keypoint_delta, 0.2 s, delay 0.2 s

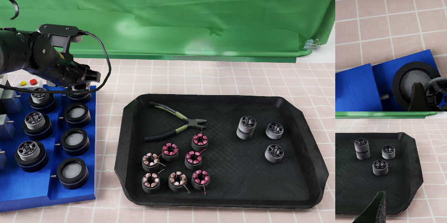R 322 383 158, -2 31 95, 100 0 2, 100. L -197 428 492, 8 80 59, 99 0 -14, 35. Camera 521, 2 73 68, 100 -2 0

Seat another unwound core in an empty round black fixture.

R500500500500500500500500500 L491508509487494510508495505
